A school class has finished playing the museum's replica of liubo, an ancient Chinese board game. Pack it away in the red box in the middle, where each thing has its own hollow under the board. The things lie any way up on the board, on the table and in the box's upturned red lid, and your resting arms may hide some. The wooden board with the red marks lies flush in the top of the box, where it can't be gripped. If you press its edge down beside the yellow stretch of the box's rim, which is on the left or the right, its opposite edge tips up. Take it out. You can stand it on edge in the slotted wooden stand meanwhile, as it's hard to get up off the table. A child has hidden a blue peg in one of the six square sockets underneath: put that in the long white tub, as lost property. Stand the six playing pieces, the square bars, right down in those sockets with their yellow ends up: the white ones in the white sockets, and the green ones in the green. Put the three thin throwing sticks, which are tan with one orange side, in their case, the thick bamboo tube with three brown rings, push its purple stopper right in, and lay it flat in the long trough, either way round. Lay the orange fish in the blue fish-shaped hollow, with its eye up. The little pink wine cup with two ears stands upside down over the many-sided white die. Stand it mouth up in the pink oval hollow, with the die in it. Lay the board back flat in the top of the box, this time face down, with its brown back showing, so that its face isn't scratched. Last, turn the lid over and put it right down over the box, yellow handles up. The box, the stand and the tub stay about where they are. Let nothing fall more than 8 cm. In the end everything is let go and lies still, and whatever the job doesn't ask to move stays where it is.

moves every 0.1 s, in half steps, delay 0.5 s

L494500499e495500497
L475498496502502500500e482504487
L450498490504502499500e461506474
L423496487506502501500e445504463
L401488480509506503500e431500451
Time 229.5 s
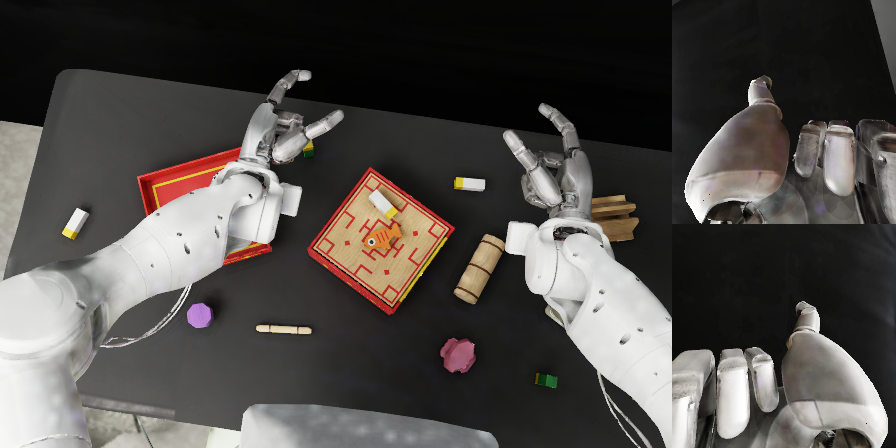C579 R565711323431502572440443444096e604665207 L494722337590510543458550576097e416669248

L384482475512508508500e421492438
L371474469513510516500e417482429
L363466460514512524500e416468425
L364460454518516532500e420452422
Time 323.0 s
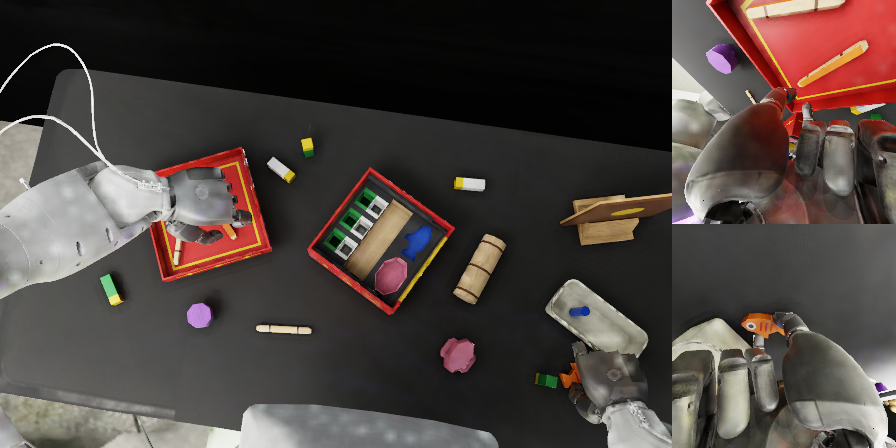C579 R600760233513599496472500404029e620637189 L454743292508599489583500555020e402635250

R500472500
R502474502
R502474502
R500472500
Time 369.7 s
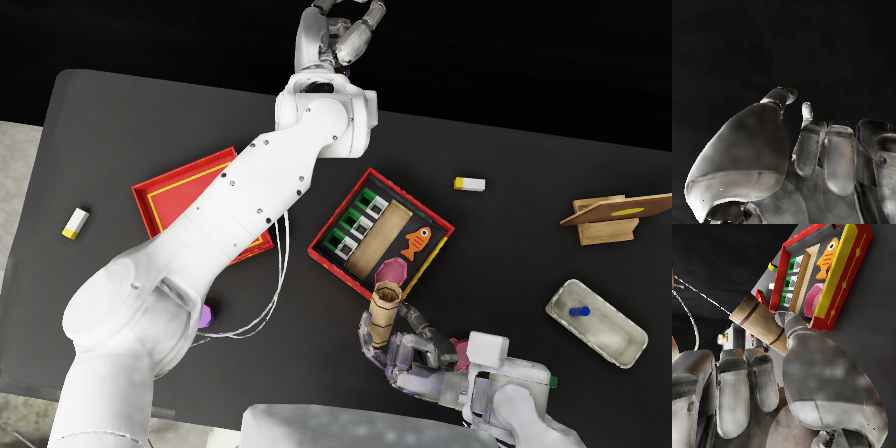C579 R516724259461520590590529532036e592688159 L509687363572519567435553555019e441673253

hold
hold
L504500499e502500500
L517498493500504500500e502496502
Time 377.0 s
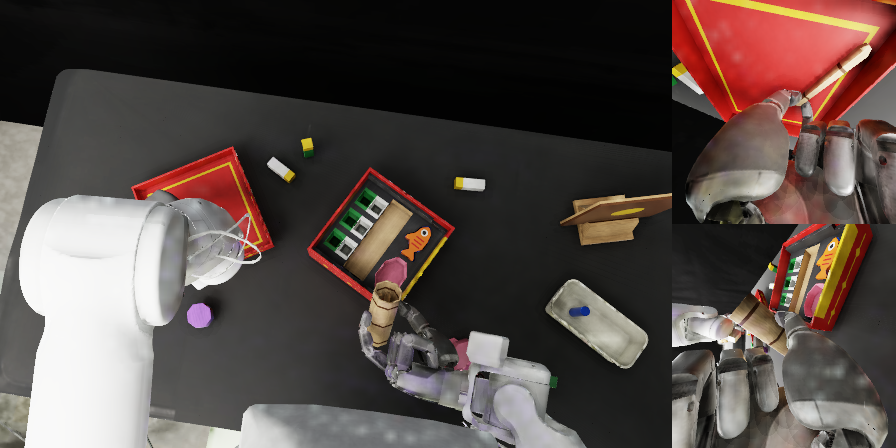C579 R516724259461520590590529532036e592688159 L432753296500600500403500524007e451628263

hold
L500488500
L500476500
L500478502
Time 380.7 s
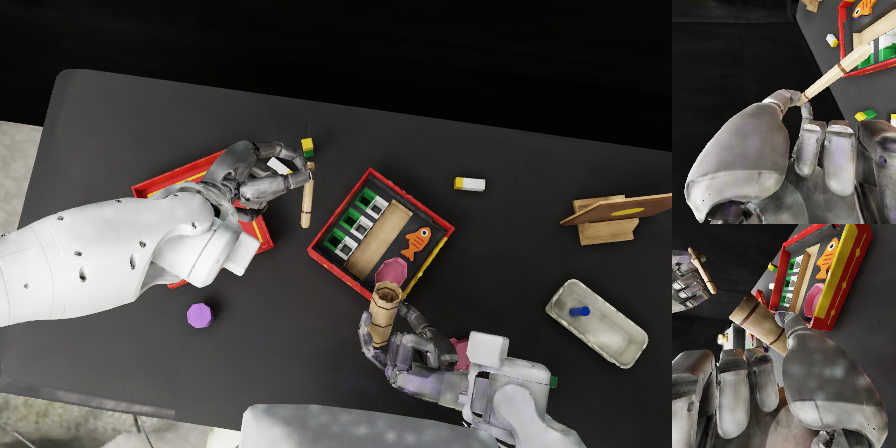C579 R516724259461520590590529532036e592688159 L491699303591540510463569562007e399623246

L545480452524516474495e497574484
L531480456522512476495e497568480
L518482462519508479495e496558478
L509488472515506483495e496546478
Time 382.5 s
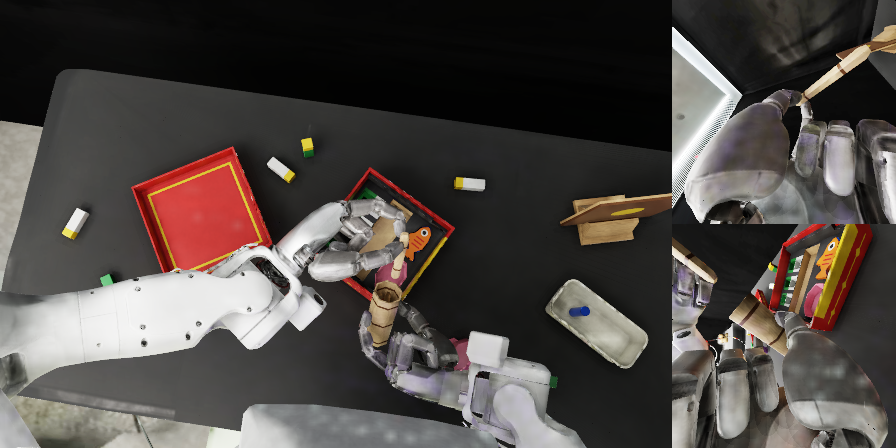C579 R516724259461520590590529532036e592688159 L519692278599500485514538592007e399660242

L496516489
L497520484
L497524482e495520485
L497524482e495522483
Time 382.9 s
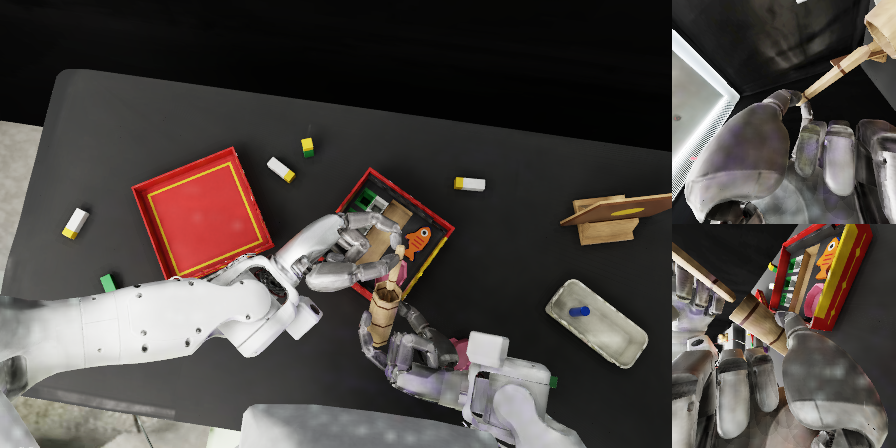C579 R516724259461520590590529532036e592688159 L518697275599500484515539591007e399661241

L495526483
L495522485
L497524484
L497524484
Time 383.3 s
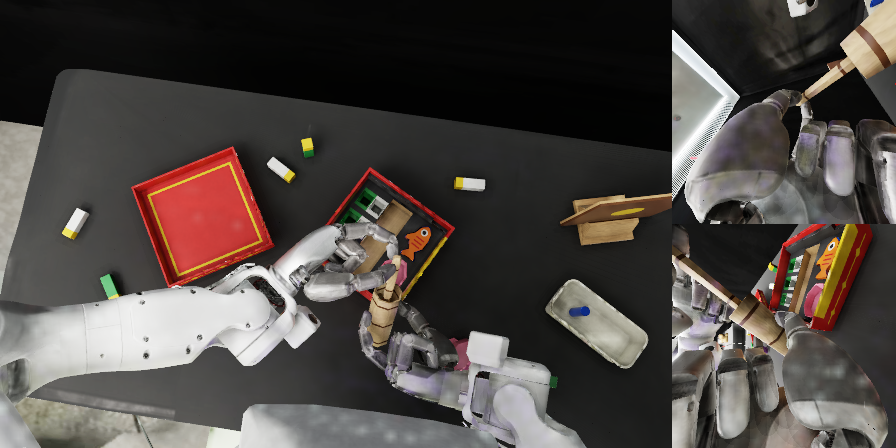C579 R516724259461520590590529532036e592688159 L518700272599500484515539591007e399663240

L497524484
L498524486e497522480
L498524486e496524478
L498518488498502502517
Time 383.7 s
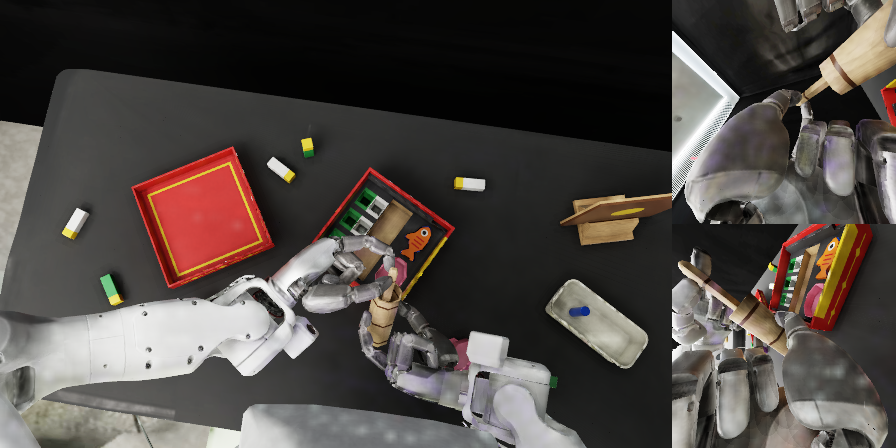C579 R516724259461520590590529532036e592688159 L517705269599500484515540591007e399666238

L499504496500502502517
L500500500500500500512
hold
hold
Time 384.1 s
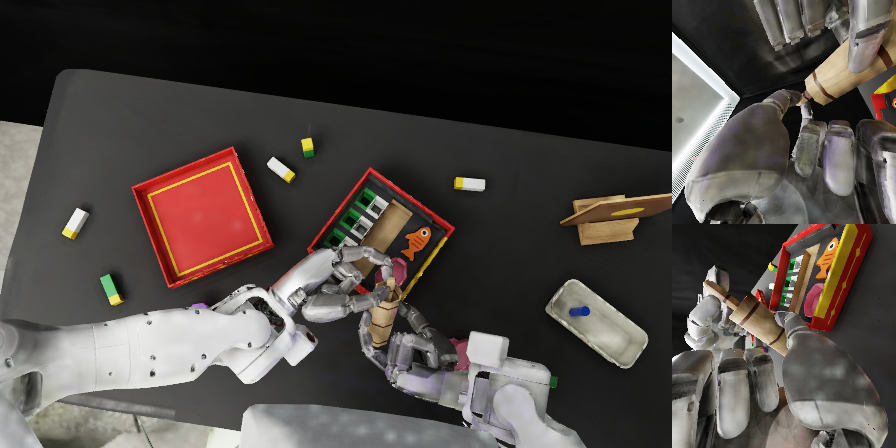C579 R516724259461520590590529532036e592688159 L516710266599500484515539591007e399669236

hold
hold
L501492508
L503482516
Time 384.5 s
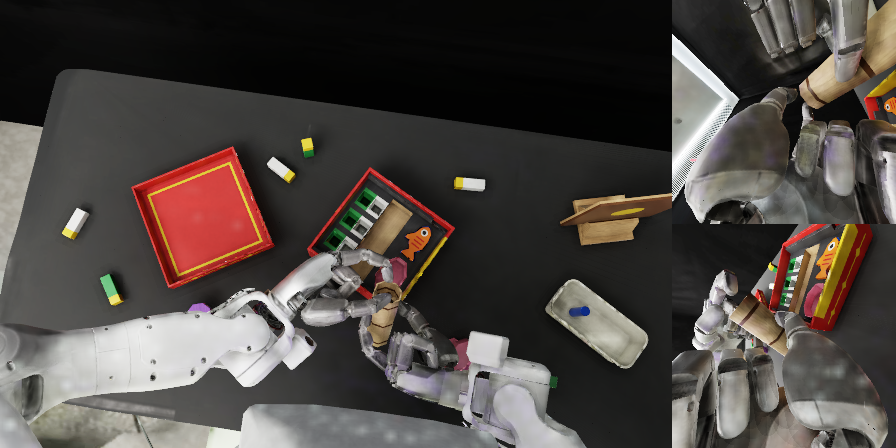C579 R516724259461520590590529532036e592688159 L516711265599501483515539591019e399670235

L503478520
L503480520
L502486514
L501482504e492502491
L500476500e488500488
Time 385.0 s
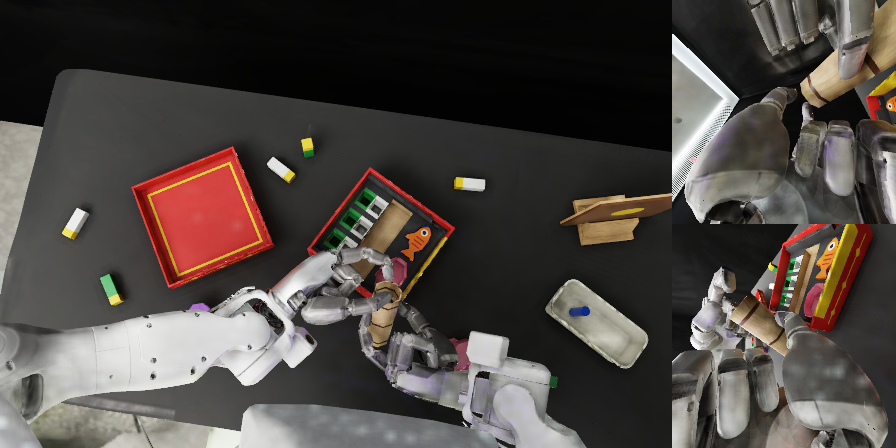C579 R516724259461520590590529532036e592688159 L516710266599500483515539591019e399670235

L498476498
L498474500
L500472502
L500478502
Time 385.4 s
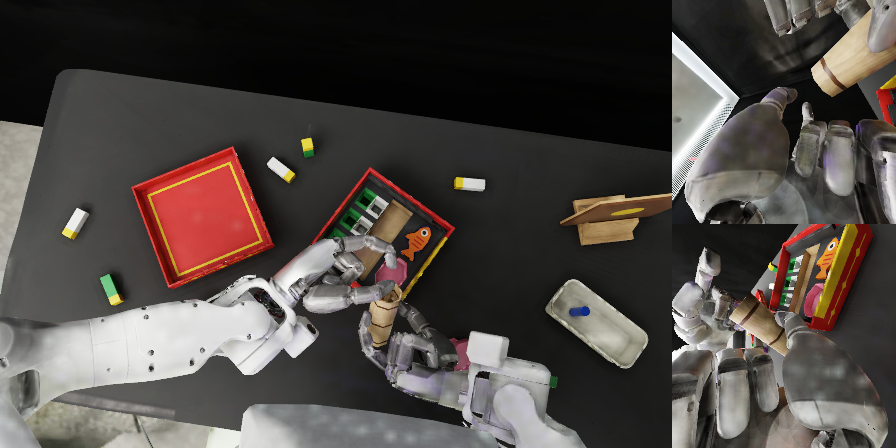C579 R516724259461520590590529532036e592688159 L517706269599500483515539591019e398668236

L498478500
L498474500
L500472502
L500472502
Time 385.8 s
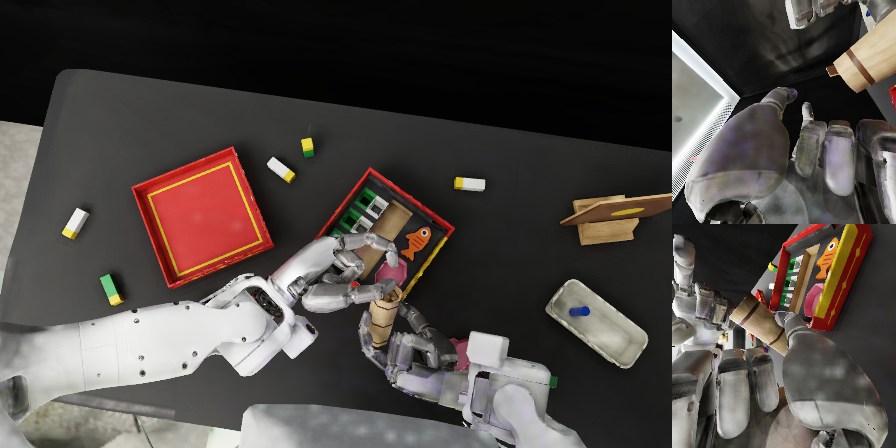C579 R516724259461520590590529532036e592688159 L517700269599500483516540591019e396667234

L498472500
L498478500
L498478502
L500474502
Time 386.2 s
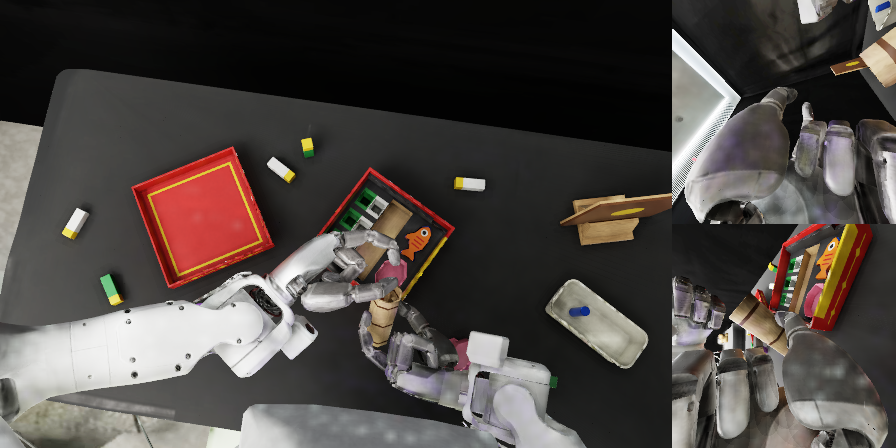C579 R516724259461520590590529532036e592688159 L517695269599500483516539591019e395665234

L500474500
L500474500
L498472500
L498476500
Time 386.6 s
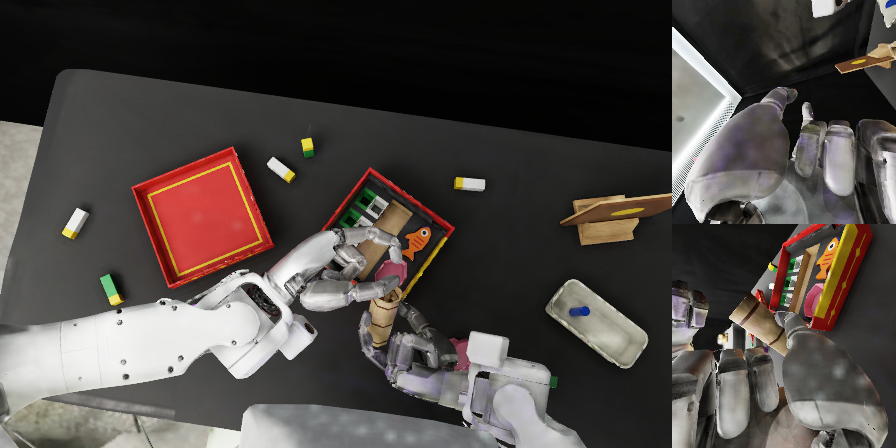C579 R516724259461520590590529532036e592688159 L517690269599500483516539591019e394663234

L498490502
hold
hold
hold
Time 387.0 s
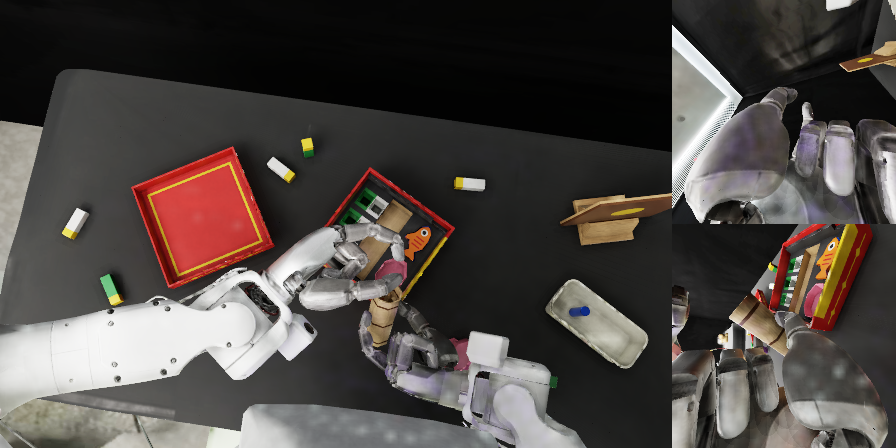C579 R516724259461520590590529532036e592688159 L517684269599500483516539591019e393661234

hold
L500504498500502502500e500498500
L501512492503504508500e498494502
L499524484508508513500e499490504
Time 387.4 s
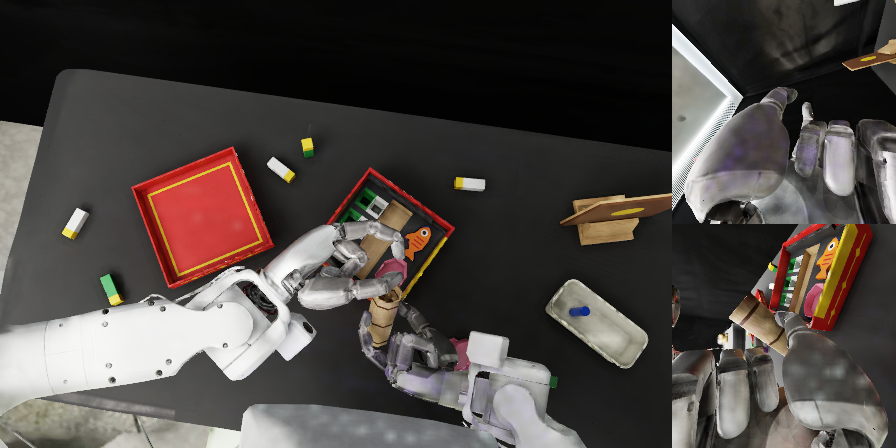C579 R516724259461520590590529532036e592688159 L517682269599500483515539591019e392660234

L494536479513510518500e497486505
L490548475518514523500e497480505
L483558470521518529500e495476505
L475568470524518532500e495472505
L465578472526518536500e493470505
L453584474527520540500e492468501
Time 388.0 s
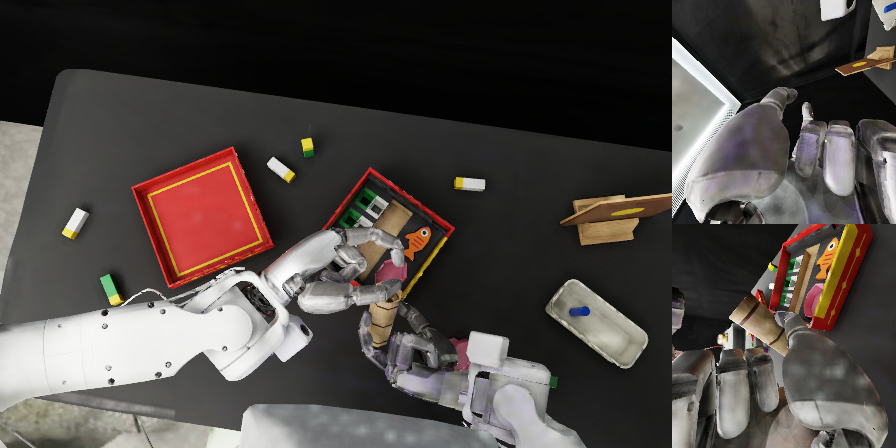C579 R516724259461520590590529532036e592688159 L517686266597508479517537592019e392658235

L439588478528522544500e490466500
L426588482530522546500e489464498
L415588488532522547500e489464496
L406584496532520547500e489466494
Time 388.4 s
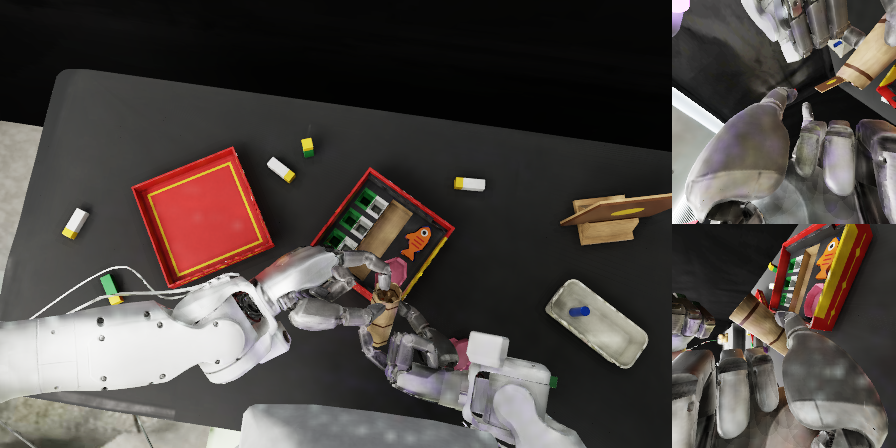C579 R516724259461520590590529532036e592688159 L512700260589534470522526594019e390653236

L396578499530520546500e488468490
L391570504530520546500e488468488
L390562509530518544500e488470488
L392552510527516540500e489474486
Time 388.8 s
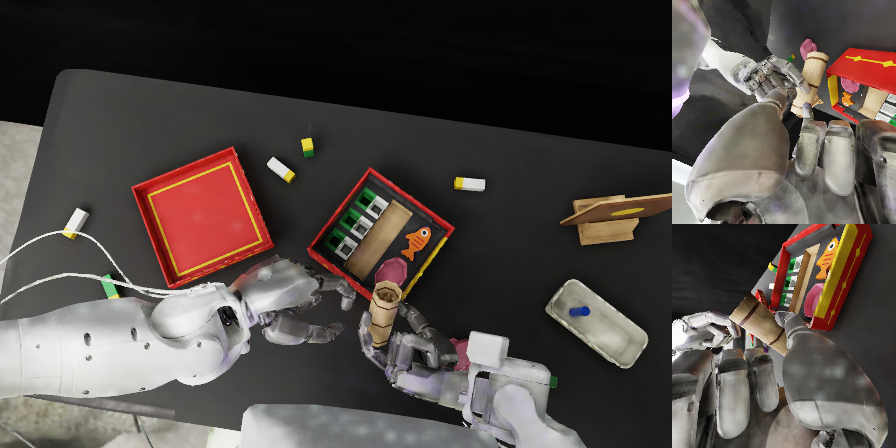C579 R516724259461520590590529532036e592688159 L498719255567567468531514594019e389646236

L398542509527516538500e489476486
L404532510526516534500e489478486
L415524510521514531500e491482485
L424518509518512525500e491486485
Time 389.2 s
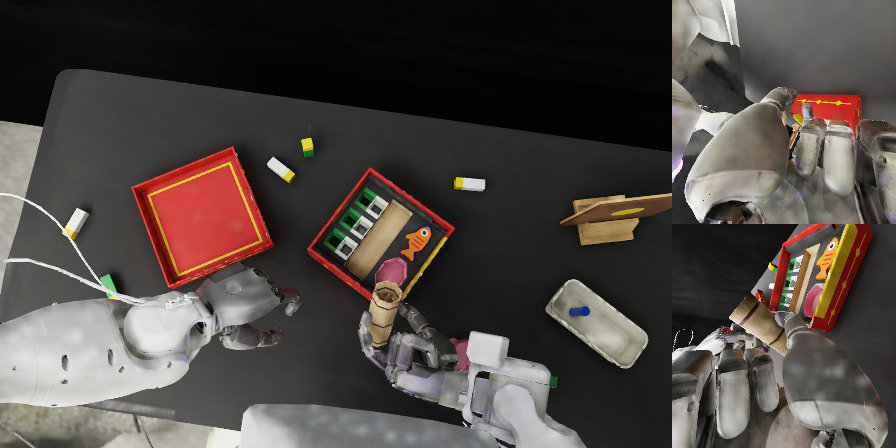C579 R516724259461520590590529532036e592688159 L476736254534591479542505590019e386639234

L438514506518510521500e492488487
L452508506513508516500e494492491
L466504504508506511500e497492492
L480502503505504507500e497496496
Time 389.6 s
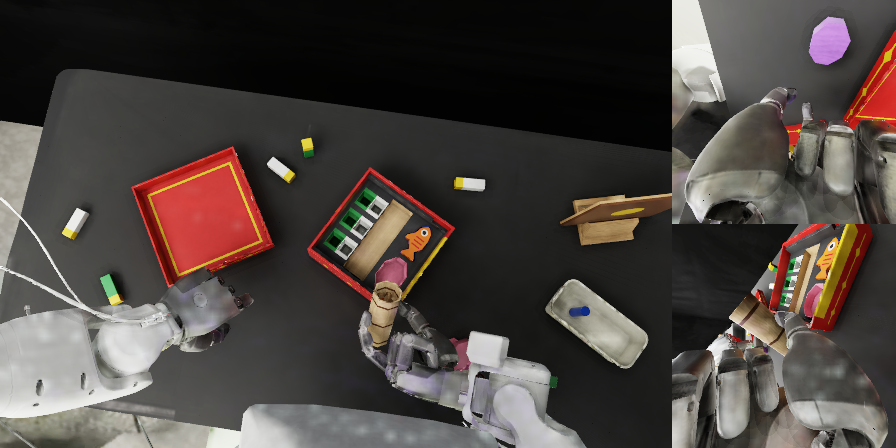C579 R516724259461520590590529532036e592688159 L454744256506600495552501585019e384634231

L492502501e500500498
hold
hold
hold
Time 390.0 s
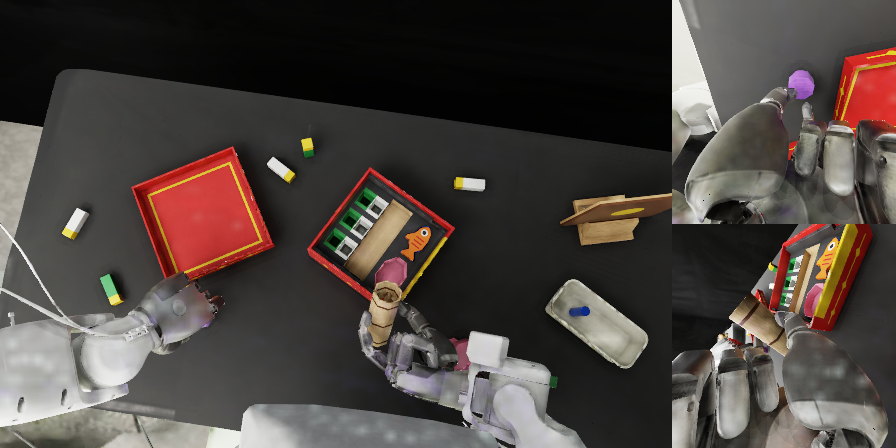C579 R516724259461520590590529532036e592688159 L442747257492599506558500581019e383632228

hold
L500504500500500500517
L500508502500500500517
L500512502500500500524
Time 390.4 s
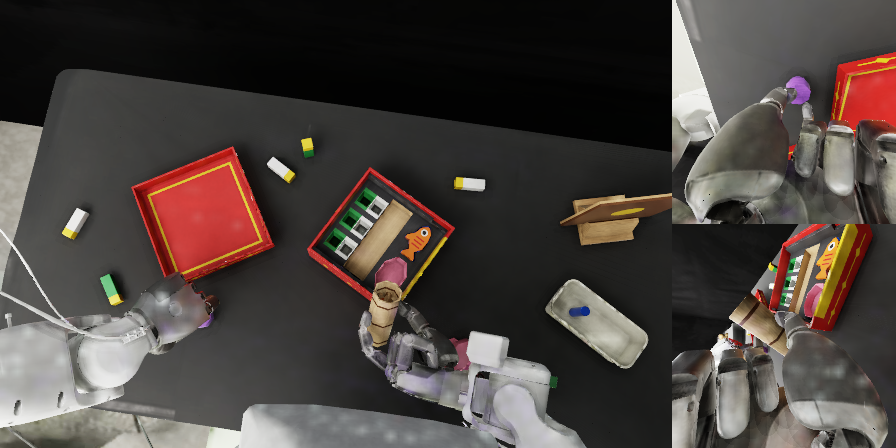C579 R516724259461520590590529532036e592688159 L440747257489599507559500581019e382632228

L500514500500500500517
L500522498500500498509
L500528500
L502520498
L501512496
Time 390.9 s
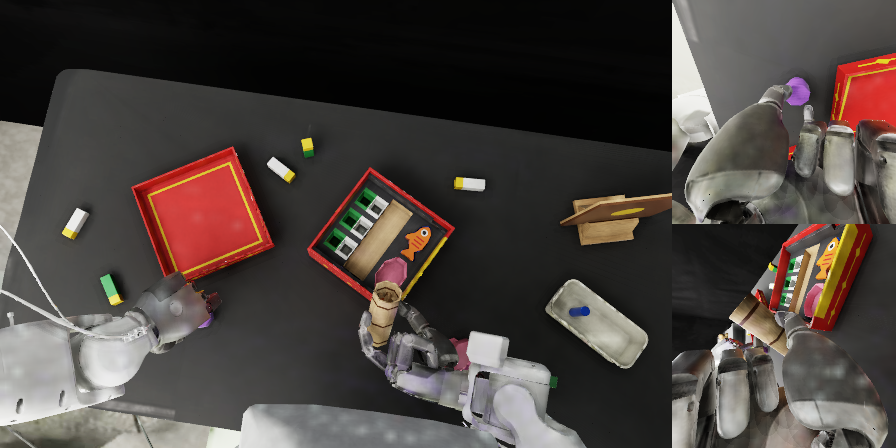C579 R516724259461520590590529532036e592688159 L440748258489599507559500581038e383633229

L500508498
L500504500500500500460
L502502500500500500460
L502500500500500500466e495504493
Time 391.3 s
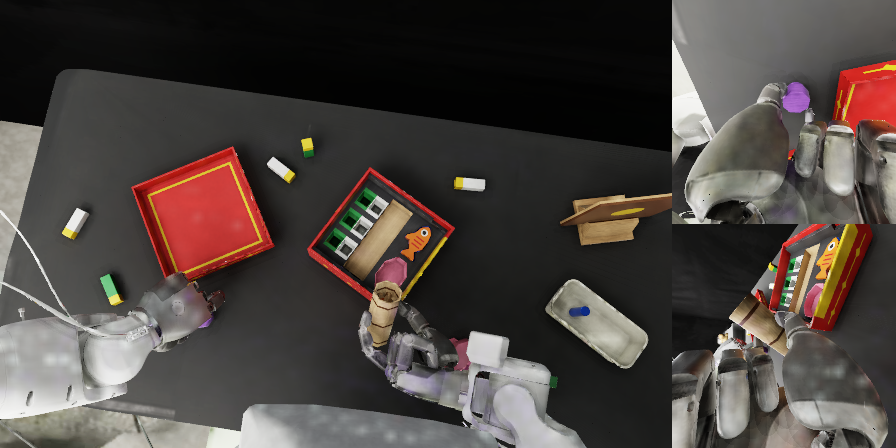C579 R516724259461520590590529532036e592688159 L440753258490599508559500581050e385635232

L500500500500500500466e494504491
L500500498500500500466
L500488498
L500476500
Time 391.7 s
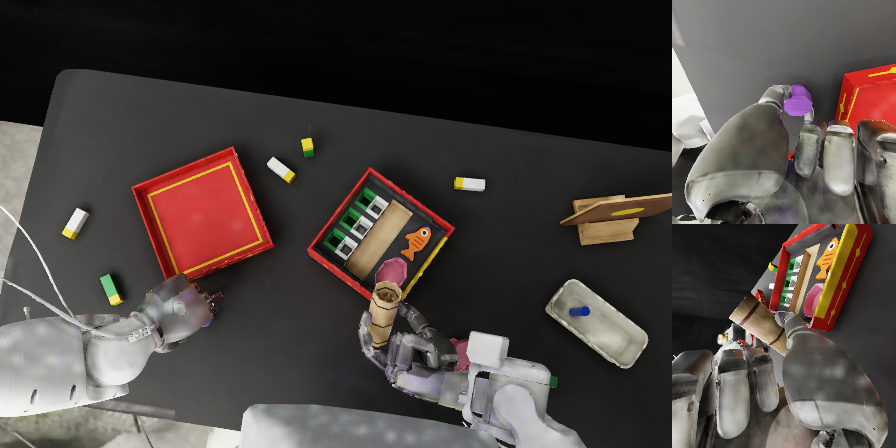C579 R516724259461520590590529532036e592688159 L440754258490599508559500581036e386636233

L500472502
L502472502
L502470502
L500474502
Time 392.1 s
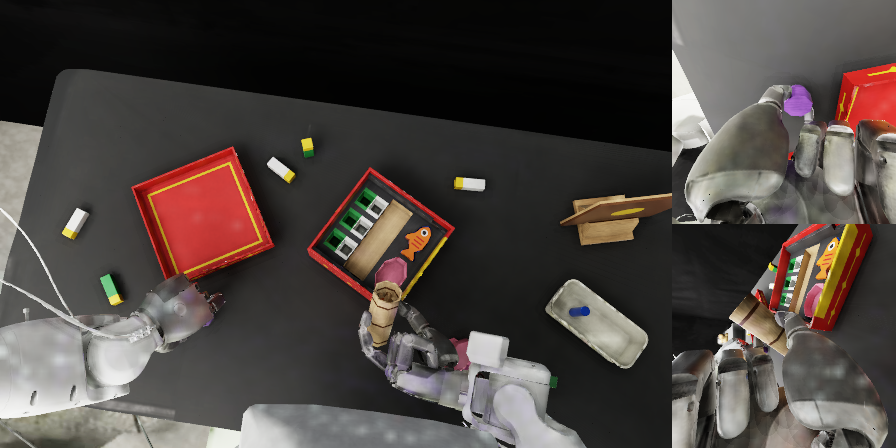C579 R516724259461520590590529532036e592688159 L440754257490599508559500581036e385636232

L500474502
L502472502
L503470504e505466507
L500470502e513458518
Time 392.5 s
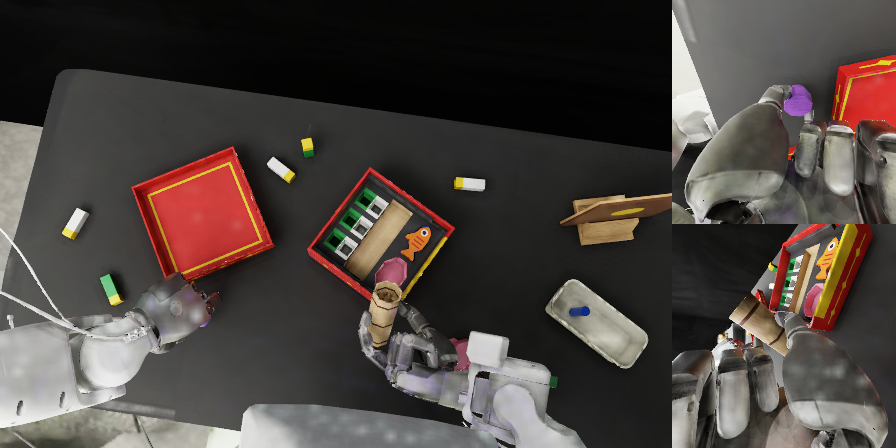C579 R516724259461520590590529532036e592688159 L440748257490599508559500581036e382634227

L501470504
L501474504
L500486502
L500496502e508490511
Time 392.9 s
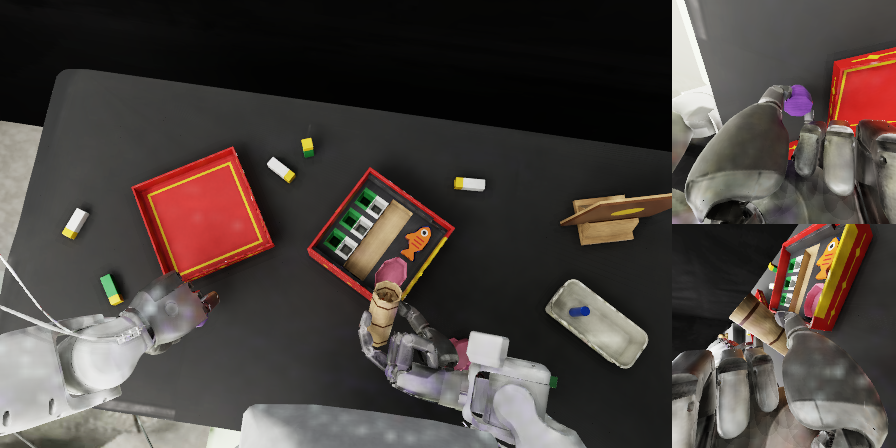C579 R516724259461520590590529532036e592688159 L440743257490599507559500581036e380630222

Le506494509
hold
hold
hold
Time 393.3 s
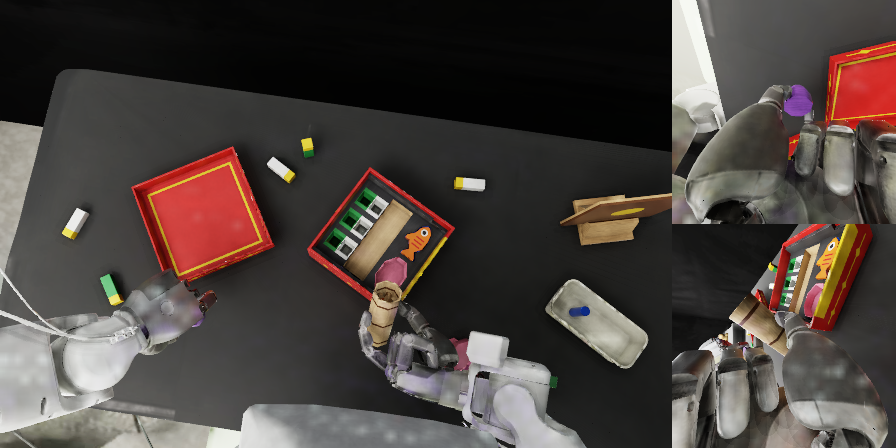C579 R516724259461520590590529532036e592688159 L440738257490599508559500581036e382623225

L499500504498500502490e503498504
L491500520497504507490e508492513
L482498538498508513490e516486524
L481494554497512519490e526480534
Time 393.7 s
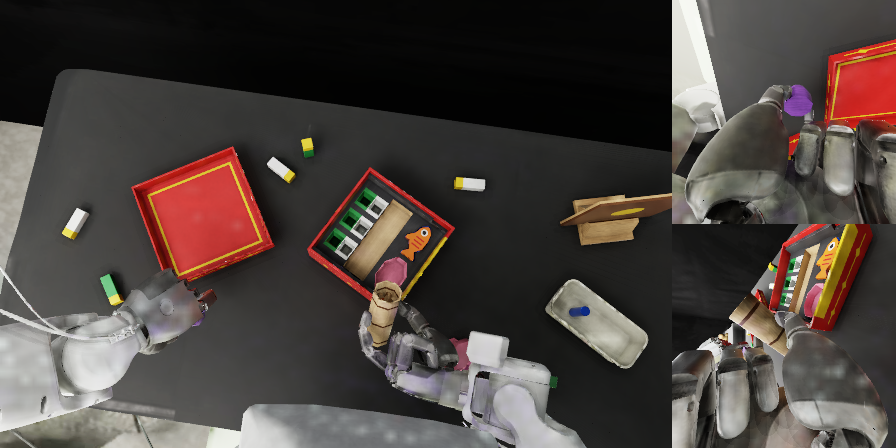C579 R516724259461520590590529532036e592688159 L440737257490599508559500581036e383622226

L489488569493514521490e536478543
L503482579491514520490e543480551
L524474583489516518490e554482558
L554466580486518515490e563484562
L589460570483518509490e572492563
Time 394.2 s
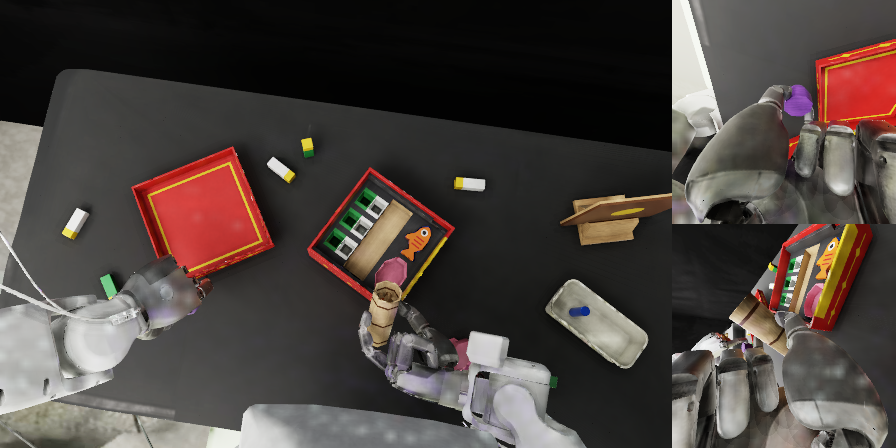C579 R516724259461520590590529532036e592688159 L438737264483598507562505578036e385620230

L621456553480518503490e577498562
L647454530475518496490e581506557
L665448504470518491490e582512551
L675444478467518485490e581516545
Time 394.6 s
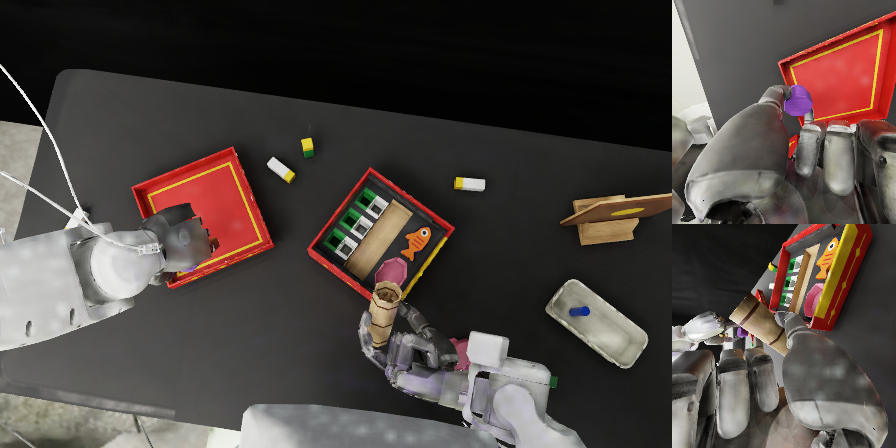C579 R516724259461520590590529532036e592688159 L443731283469595502569521569036e397616242

L673440458466518481490e577520538
L661438444466518479490e572522528
L640438440466516481490e563520522
L612442442471514483490e553518515
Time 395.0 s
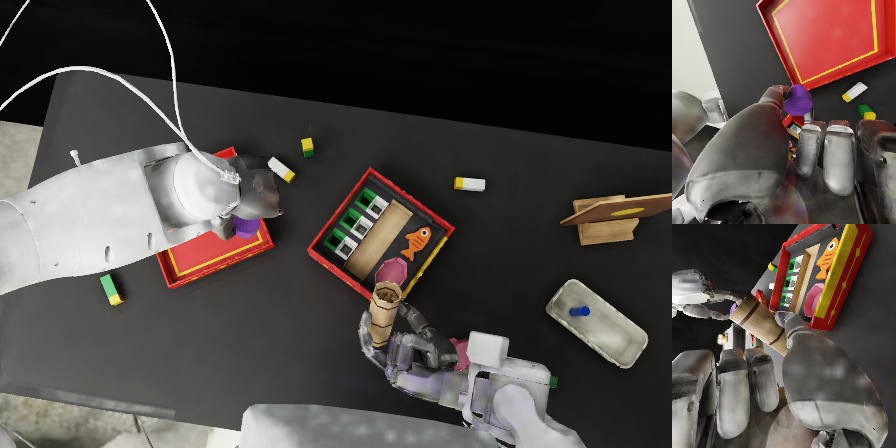C579 R516724259461520590590529532036e592688159 L468721291470595491576529557036e411616253

L581454452477512486490e538514510
L546474470486508492490e521510507
L516492489e509504503
hold
